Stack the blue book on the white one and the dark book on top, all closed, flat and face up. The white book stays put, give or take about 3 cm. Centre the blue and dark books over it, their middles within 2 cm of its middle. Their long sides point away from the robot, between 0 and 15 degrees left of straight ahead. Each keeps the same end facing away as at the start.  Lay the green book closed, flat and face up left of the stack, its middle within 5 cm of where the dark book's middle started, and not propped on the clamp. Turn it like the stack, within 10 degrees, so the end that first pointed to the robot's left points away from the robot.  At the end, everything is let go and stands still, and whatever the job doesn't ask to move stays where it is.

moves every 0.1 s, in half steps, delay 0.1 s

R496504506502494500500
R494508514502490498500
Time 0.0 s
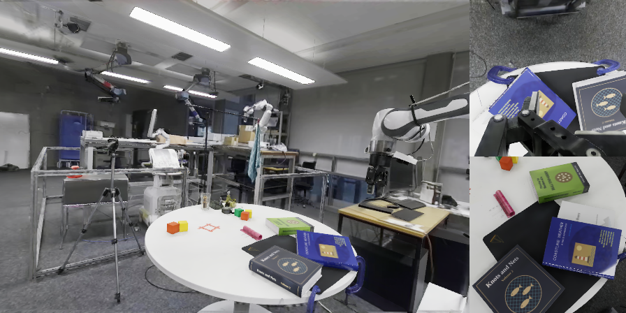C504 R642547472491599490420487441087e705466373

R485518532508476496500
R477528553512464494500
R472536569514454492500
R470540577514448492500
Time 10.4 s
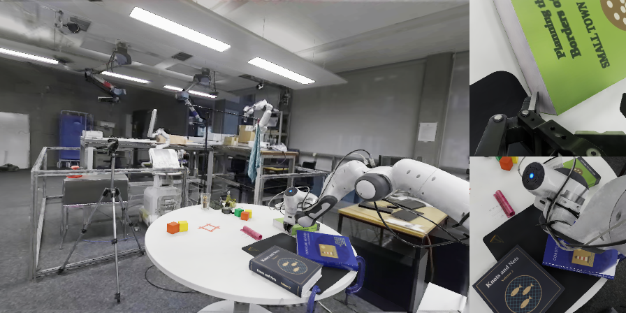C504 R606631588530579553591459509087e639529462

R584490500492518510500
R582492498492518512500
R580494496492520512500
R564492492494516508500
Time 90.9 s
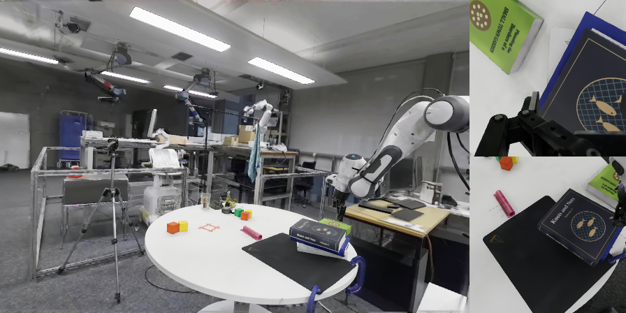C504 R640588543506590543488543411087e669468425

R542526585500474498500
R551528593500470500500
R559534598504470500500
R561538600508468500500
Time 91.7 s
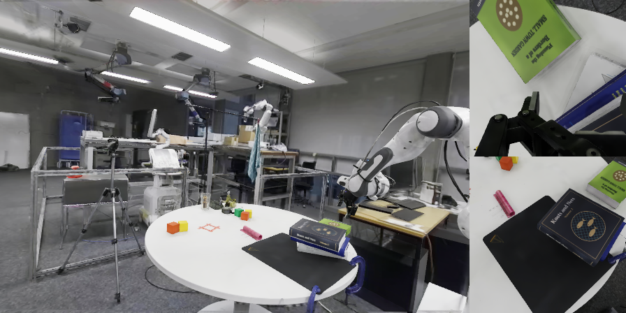C504 R658592562493588547514548413087e680474440

R555554591520468503500
R557554592522468503500
R557554590522470505500
R557554592522470505500
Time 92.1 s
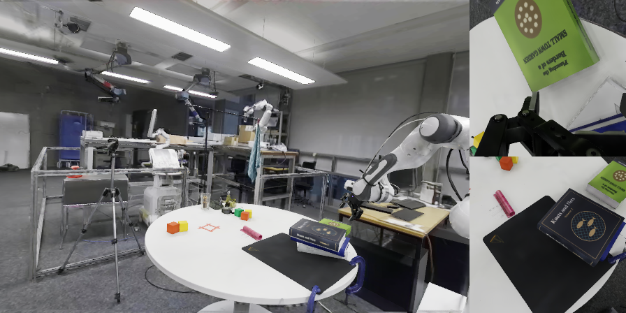C504 R667597570485583553527555421087e692481448

R557554594524468505500
R557552592524468505500
R559554594526468507500
R561556596528470507500
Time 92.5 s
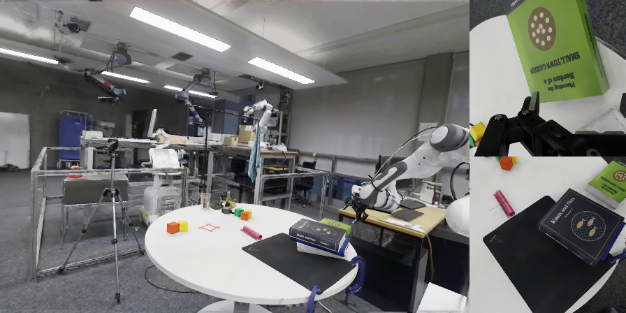C504 R675602579475578557539562432087e710493453

R557554592526472509500
R554564589526474511500
R550576587526474513500e611696517
R540566571520482511500
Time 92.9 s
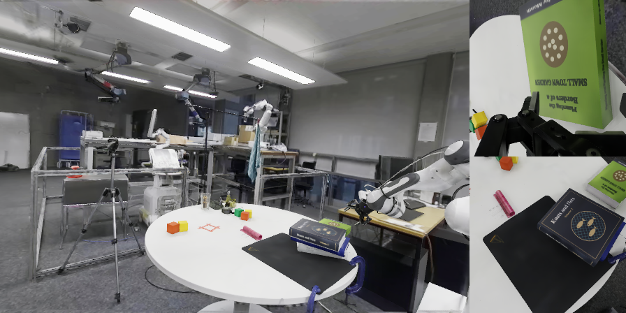C504 R682608588464571561547570446087e726510455

R532576561520486515500
R523578551516488516500
R517578544516490516500
R519566535512496512500
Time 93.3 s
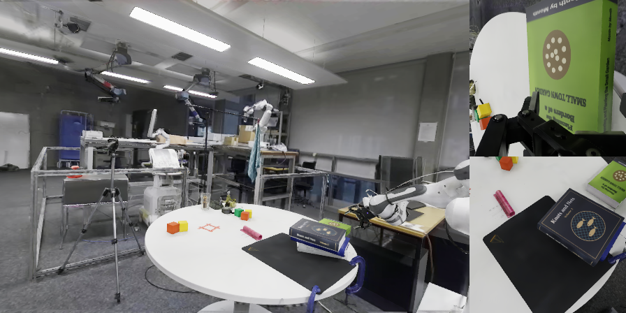C504 R684615593455563563547577456087e735528455

R519564529510498510500
R517560524508498508500
R515556522506498508500
R516554518504498506500e508596492
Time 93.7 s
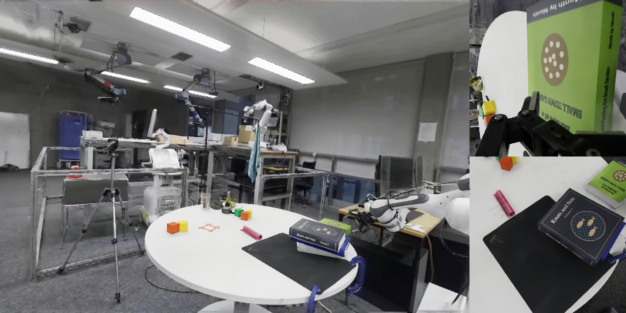C504 R684620596451558565544581461087e738540455

R516554514504498506500e506594490
R518556511502500506500
R518558511502502508500
R516558512502502506500
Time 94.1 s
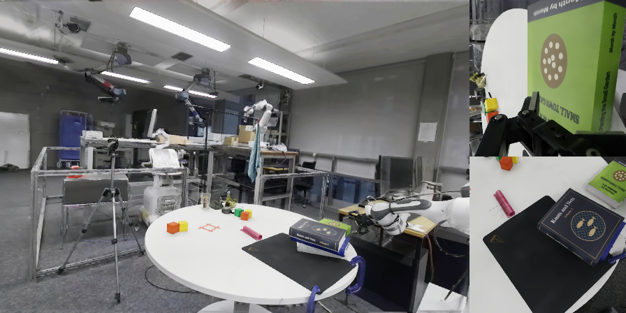C504 R684622597448555565543583464087e739547454

R514550510
R516546506
R516540504e496546494
R516538502e498540494
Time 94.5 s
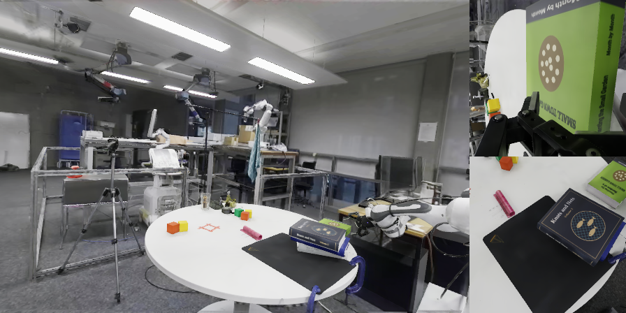C504 R684624598447553566542584466087e739552453

R516538502
R516540500496504502500
R512534500496504502500
R508524500
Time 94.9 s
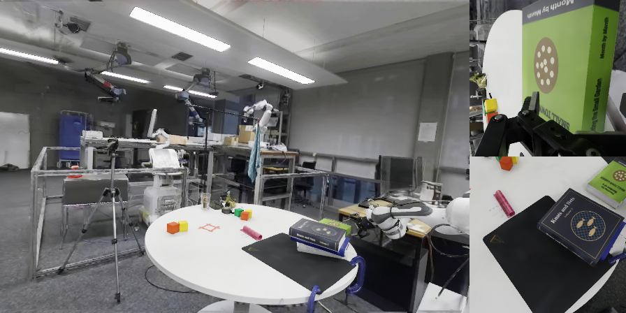C504 R686627598447554566542584465087e739554453

R502510502
hold
R500494502
R500494500
